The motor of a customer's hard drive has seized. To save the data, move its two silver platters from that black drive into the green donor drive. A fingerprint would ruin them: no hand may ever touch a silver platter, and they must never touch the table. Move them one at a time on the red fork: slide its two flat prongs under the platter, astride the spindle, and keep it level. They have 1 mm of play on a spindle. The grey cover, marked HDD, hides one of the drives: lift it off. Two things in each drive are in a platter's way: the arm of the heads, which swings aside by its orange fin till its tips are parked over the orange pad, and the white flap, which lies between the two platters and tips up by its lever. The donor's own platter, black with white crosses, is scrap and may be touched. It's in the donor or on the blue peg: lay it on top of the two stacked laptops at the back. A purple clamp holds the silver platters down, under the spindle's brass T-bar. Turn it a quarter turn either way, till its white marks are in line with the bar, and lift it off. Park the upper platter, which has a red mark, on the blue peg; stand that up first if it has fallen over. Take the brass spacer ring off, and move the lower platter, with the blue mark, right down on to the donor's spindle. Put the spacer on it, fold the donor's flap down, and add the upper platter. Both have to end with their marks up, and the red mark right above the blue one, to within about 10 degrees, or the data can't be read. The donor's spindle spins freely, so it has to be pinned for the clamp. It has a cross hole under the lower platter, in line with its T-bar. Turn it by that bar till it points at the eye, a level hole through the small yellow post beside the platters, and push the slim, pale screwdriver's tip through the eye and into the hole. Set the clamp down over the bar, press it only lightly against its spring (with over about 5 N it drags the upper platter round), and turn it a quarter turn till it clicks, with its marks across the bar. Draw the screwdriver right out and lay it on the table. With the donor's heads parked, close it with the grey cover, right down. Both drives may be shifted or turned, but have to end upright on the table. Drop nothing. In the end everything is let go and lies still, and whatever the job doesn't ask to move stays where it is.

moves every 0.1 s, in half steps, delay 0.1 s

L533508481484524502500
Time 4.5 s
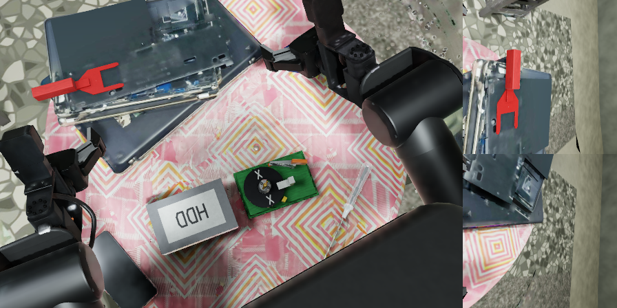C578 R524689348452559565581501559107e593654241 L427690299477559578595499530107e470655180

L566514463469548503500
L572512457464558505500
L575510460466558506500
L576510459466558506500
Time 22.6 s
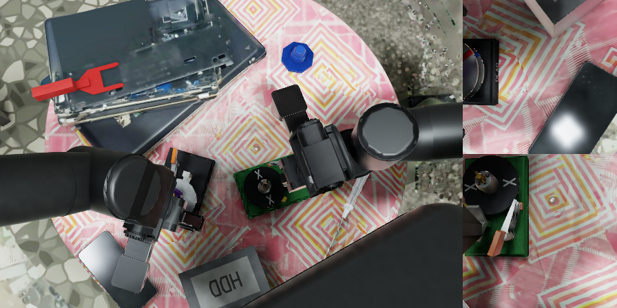C578 R533710282500600500595500533000e615631284 L472711265500600500404500529107e427588249

R516518504e506484513
R510510506
R507504505
R503502503
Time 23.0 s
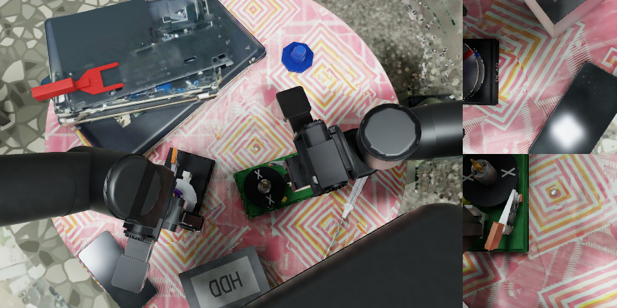C578 R535712282500600500595500533000e616630286 L472711265500600500404500529107e427588249

R504502501
R504502501
R504502501
R504502501
R504502501
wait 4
R501470503501496503514
R501438503501490503508
R488450504506478507523
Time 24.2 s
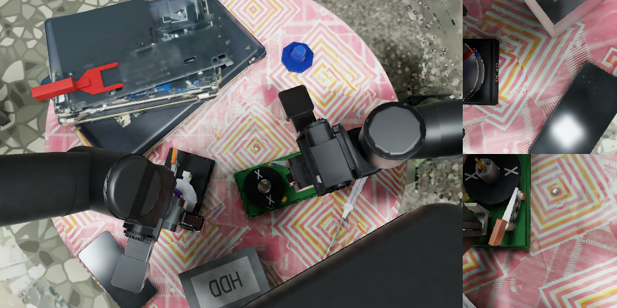C578 R536709282500600500594500534005e617628286 L472711265500600500404500529107e427588249

R476478501511468511518
R472498496513454511540
R464502493515442512536
R460502493514438514540
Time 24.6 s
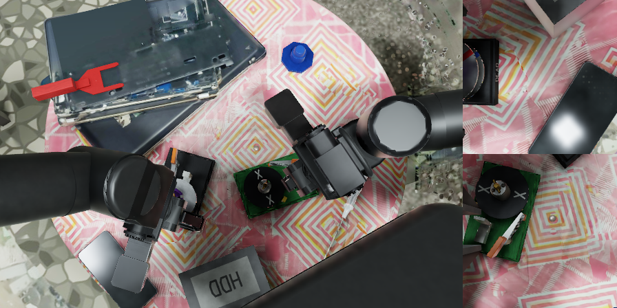C578 R532705282492599507580502559042e616626289 L472711265500600500404500529107e427588249

R459502495513438516533
R461504496512438518534
R460504493512438520521
R462502494510438519513
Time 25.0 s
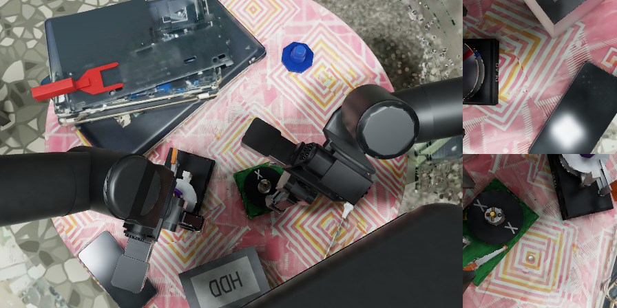C578 R524706281475597509544503590089e612625294 L472711265500600500404500529107e427588249

R461500489505438519505
R461500491505438521500
R463500490505438521500
R481500495505466510500
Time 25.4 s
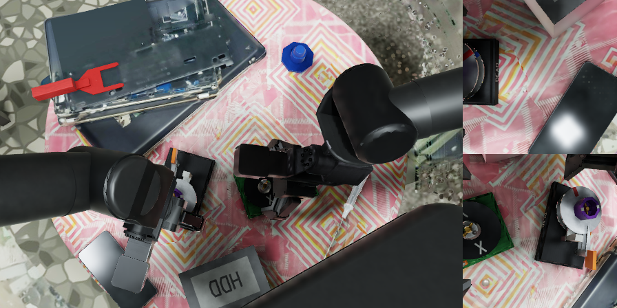C578 R516707279459591498499502600097e610622298 L472711265500600500404500529107e427588249

R496498499502492501500
R499498497
R497496497
R497498497
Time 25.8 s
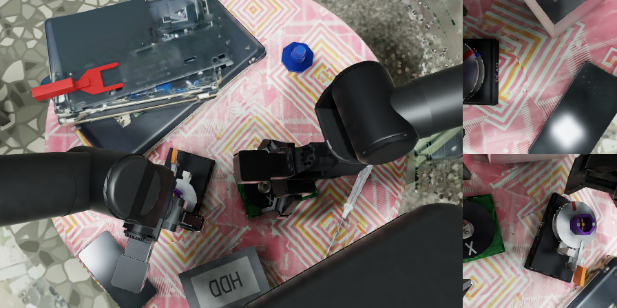C578 R515707279457590495490501599097e609620299 L472711265500600500404500529107e427588249

R496498499
R496498499
R496498499
R496498499
R496498499
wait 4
R501520498
R501544498
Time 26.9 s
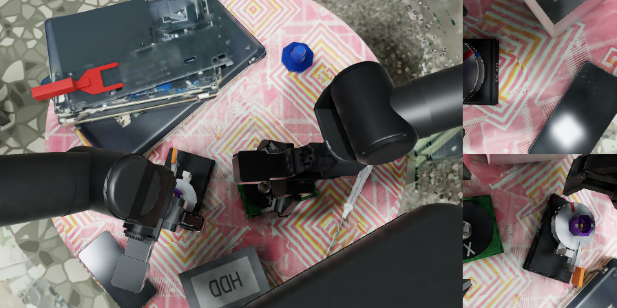C578 R514708279457590495489500599097e609621299 L472711265500600500404500529107e427588249

R504554495
R504550495
R503536497
R504528495
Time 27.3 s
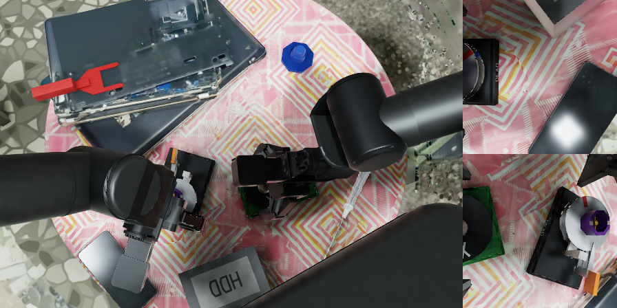C578 R514717279457590495489500599097e607624298 L472711265500600500404500529107e427588249

R503514497
R504506495
R501502498500500500472
R501502498500500500472
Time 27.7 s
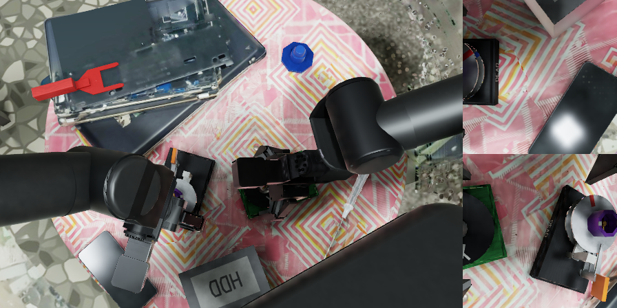C578 R514719279457590495489500599094e606624297 L472711265500600500404500529107e427588249

R501502498500500500479
R503502499500500500490
R503502499500500500490
R503502499500500500490
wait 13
R503488499
R503476499
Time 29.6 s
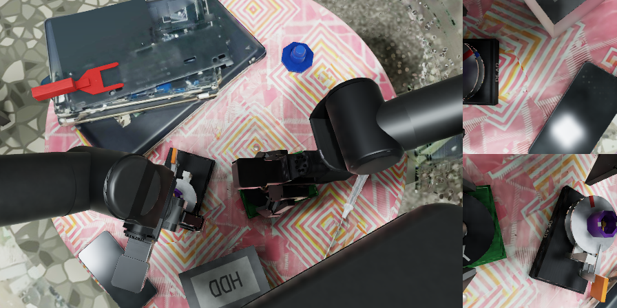C578 R514719278457590495489500599080e607624297 L472711265500600500404500529107e427588249

R500466500
R499466502
R496464509
R494462515
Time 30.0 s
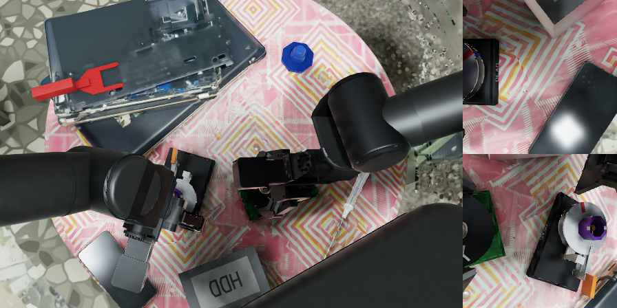C578 R514713278457590494489501599080e607622299 L472711265500600500404500529107e427588249

R465470557
R440478595
R425480617
R426484615e443500521
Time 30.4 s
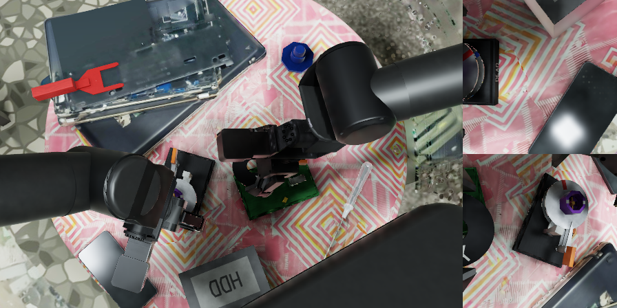C578 R507708290457590494488502599080e602620303 L472711265500600500404500529107e427588249

R427490616504498501490e438502517
R427492611502496501490
R429494612502496501490
R428496614502496501490
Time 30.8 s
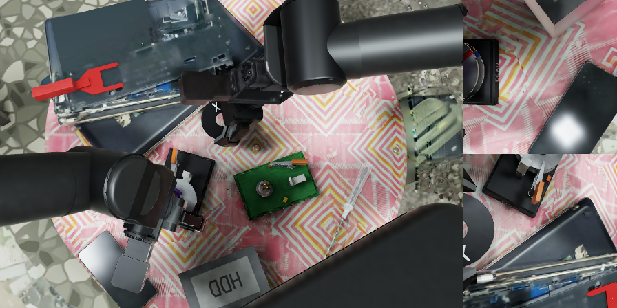C578 R492707312457590493485501599080e588619307 L472711265500600500404500529107e427588249

R433500611502496501490
R431498613502496501490
R438502605503496499490
R443506598
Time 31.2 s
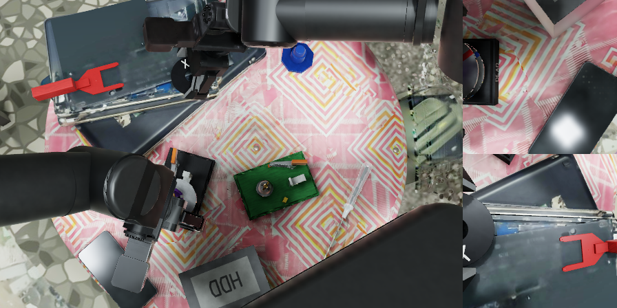C578 R477707333456590490481501598080e570616308 L472711265500600500404500529107e427588249

R469516559e423510472
R494522521
R503518499
R501506498
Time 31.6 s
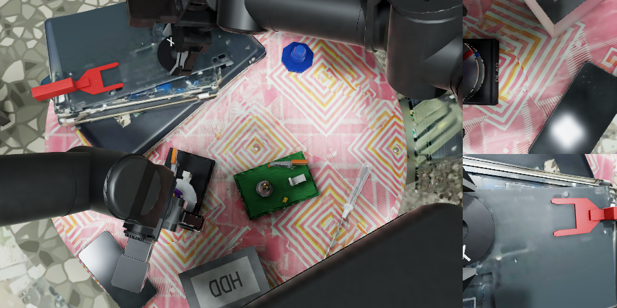C578 R472710343457590492481500598080e556617305 L472711265500600500404500529107e427588249

R498498499500498500519
R500498500500500500519
R499500502500500500515
R500500500
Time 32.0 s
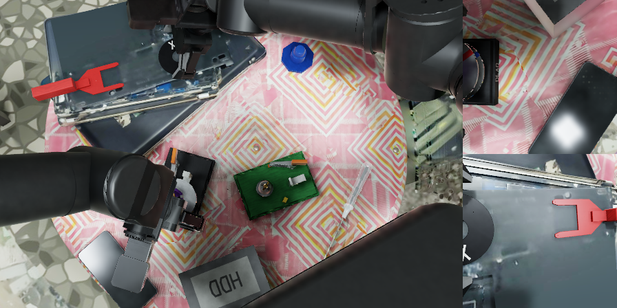C578 R472710343457590492480500598095e556617304 L472711265500600500404500529107e427588249

hold
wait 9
R500478500 L502468529
R500458500 L505438560500498500500
R496466505 L507442597504492500460
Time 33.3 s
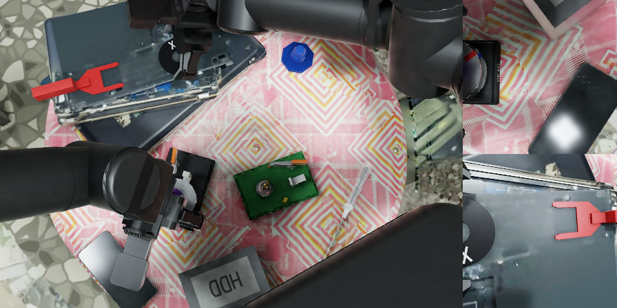C578 R472708343458590491480500598098e557617305 L472708268500600499404500528107e428587250

R495488502 L508464606502484501460
L509484609502480501460e535518526
L512494614502478501460e537536525
L510502562501486498460
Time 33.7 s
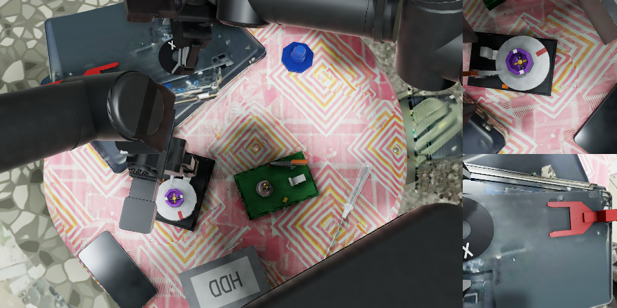C578 R472705343457590491480500598098e558615307 L474701289499600500401500516061e434584255

L507500522503498499466
L501502498500500500481
L503500499500500500493
hold
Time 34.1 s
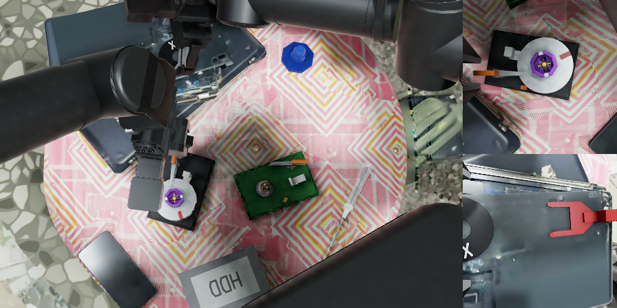C578 R472705343457590491480500598098e558615307 L474701294500600500401500513022e436587256

hold
hold
L501524498
L501548498500496500500
L501548496
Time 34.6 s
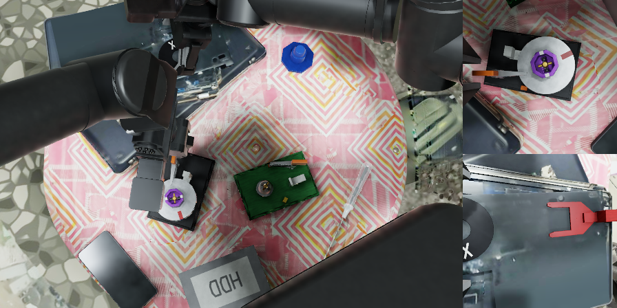C578 R472705343457590491480500598098e558615307 L475704294500600501401500512021e436589256

L500534496e500542494
L500516500e497530492
L503506499
L501500503500500500486
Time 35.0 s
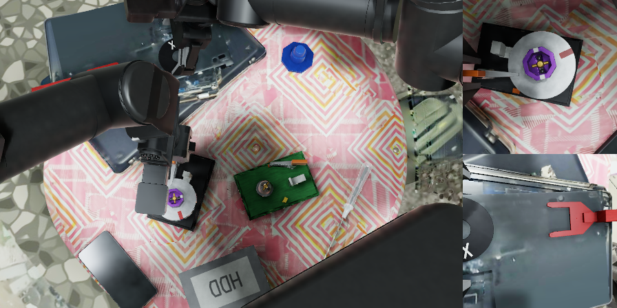C578 R472705343457590491480500598098e558615307 L475710294500600500401500511021e437595255

L497500501500500500486
L500500500500502500491
hold
hold
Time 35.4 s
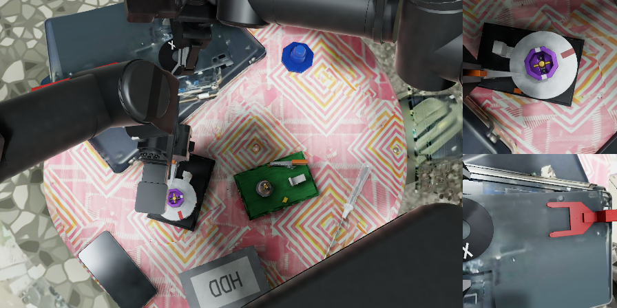C578 R472705343457590491480500598098e558615307 L475710294500600500401500511007e437595256

hold
L500500500500512500500
L503500499498524499500
L503500499498528499500
L503500499500530500500e506510502
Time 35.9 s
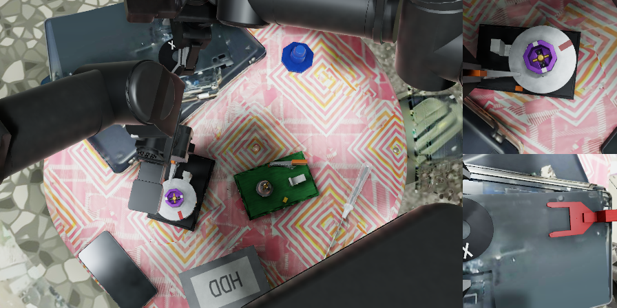C578 R472705343457590491480500598098e558615307 L475710294500600500403500523007e439594257

L503500499499530502500e503514499
L507500498500526500500
L507500498500528500500
L505500498500530500500
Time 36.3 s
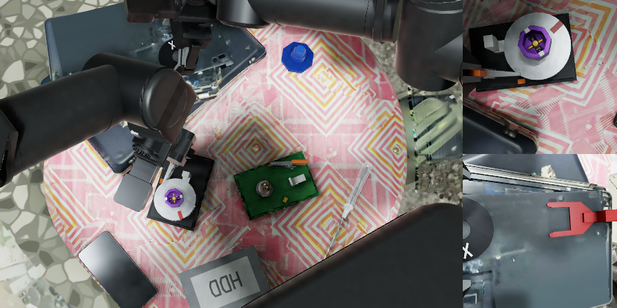C578 R472705343457590491480500598098e558615307 L475710294499600500410499544007e440595257

L505500498500530500500e502506501
L505500498500528500500e499510497
L505500498501514498500
hold
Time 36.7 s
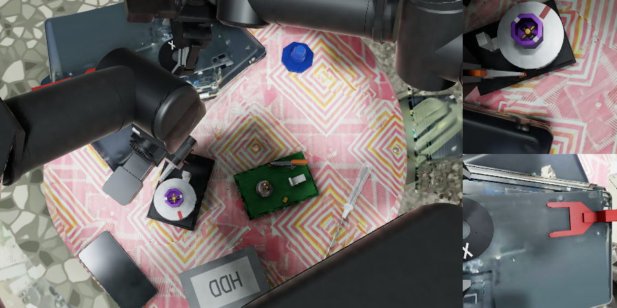C578 R472705343457590491480500598098e558615307 L476710294499600500421499561007e441596258

L501500498498500499509
L500500500498500499509
L500500500500500500507
hold
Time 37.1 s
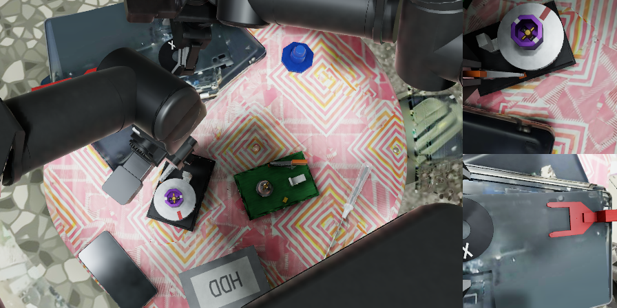C578 R472705343457590491480500598098e558615307 L476710293500600500421500561014e441596258

hold
hold
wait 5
L499472476500500500512
L496446449500500500512
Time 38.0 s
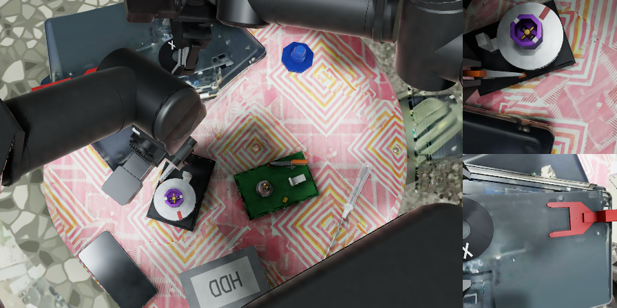C578 R472705343457590491480500598098e558615307 L476709292500600500421500561017e439595257

L493452412500500500531
L494474382500500500525
L499492420499500497516e453510456
L499498474e481510482
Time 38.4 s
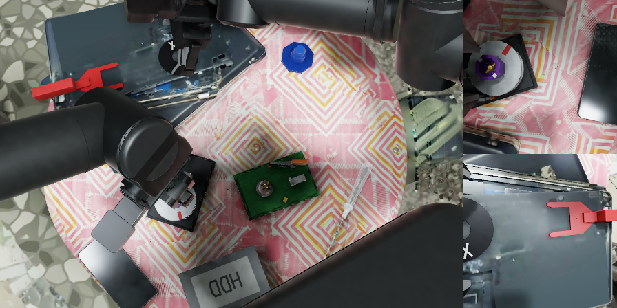C578 R472705343457590491480500598098e558615307 L475702275499600500421499561047e428591249

hold
hold
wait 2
L501526498500504500500
L501550498
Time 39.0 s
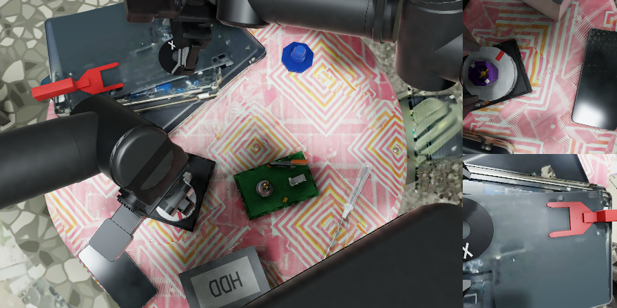C578 R472705343457590491480500598098e558615307 L475702273500600501421499561049e426593247

L502548494
L500534496
L500516500
L501506498
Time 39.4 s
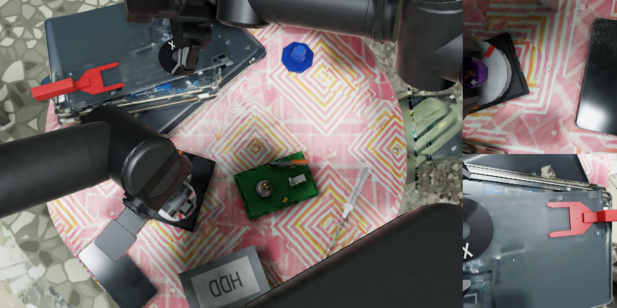C578 R472705343457590491480500598098e558615307 L475710273500600501422500562049e428597248

L500502500500500500473
L500502500500500500473
L500502500500500500482
L500502500498500499491
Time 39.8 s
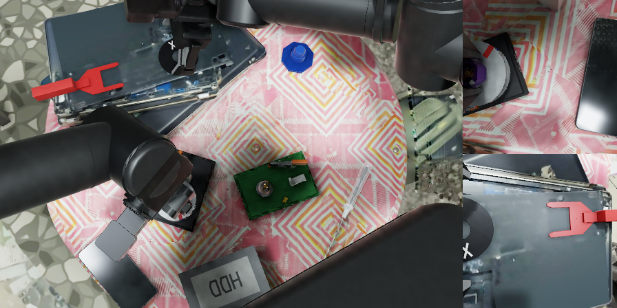C578 R472705343457590491480500598098e558615307 L475710273500600500422500562033e428598248

L500502500498500499491
L500500500500500500491
hold
hold
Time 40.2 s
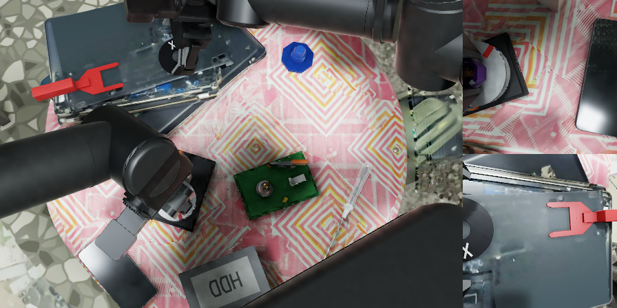C578 R472705343457590491480500598098e558615307 L475710273500600500422500562033e428598248

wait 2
L500502500500486500509
L500502500500472500500
L500502500500468500500
L500502500500468500500
L500502500498468499500
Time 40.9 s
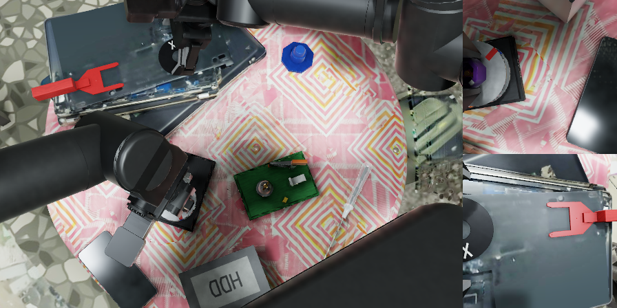C578 R472705343457590491480500598098e558615307 L475710273500600500411499546033e427600246

L500502500498468499500
L500502500500468500500
L500502500500468500500
L500500500500468500500
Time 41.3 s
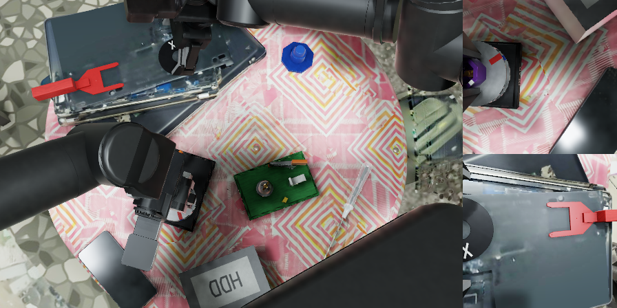C578 R472705343457590491480500598098e558615307 L475710273500600500403500524033e424602242

L500500500500468500500
L500502500501468498500
L500502500501468498500
L500500500500468500500
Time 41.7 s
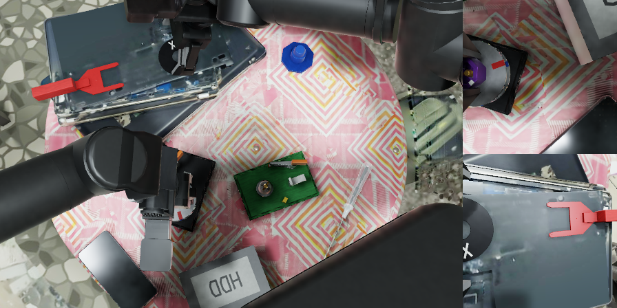C578 R472705343457590491480500598098e558615307 L475710273500600500400500500033e421605238

L501500498500468500500
L501500498500468500500
L500500500500468500500
L500500500500468500500
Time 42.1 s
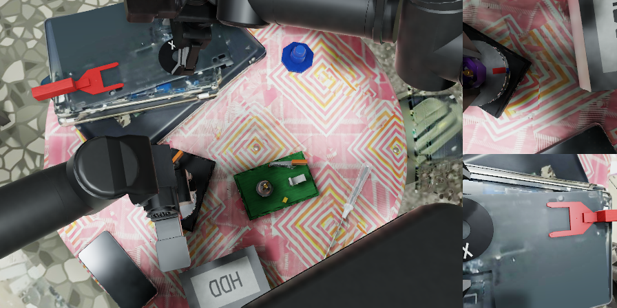C578 R472705343457590491480500598098e558615307 L475710273500600500403499477033e419607233

L500500500501468498500e492524471
L500500500501468498500e494524470
L500500500500466500500
L503500499500468500500
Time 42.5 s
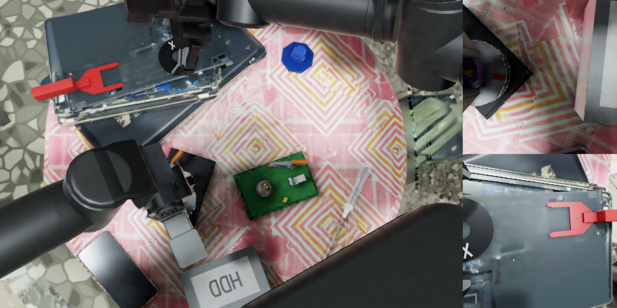C578 R472705343457590491480500598098e558615307 L475710273500600500411500454033e418611228

L503500499500468500500
L501500498498468499500
L501500498499468497500
L501500498501468498500
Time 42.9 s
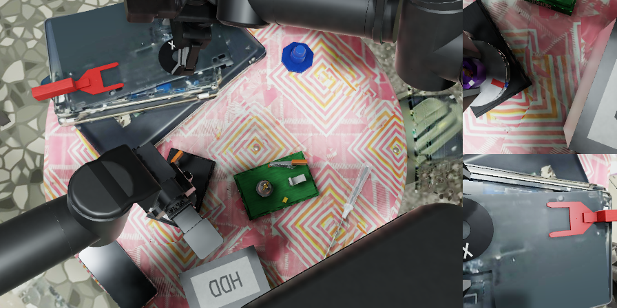C578 R472705343457590491480500598098e558615307 L475710273500600500425500434033e418614225

L501500498500468500500
L503500499500482500500
hold
hold
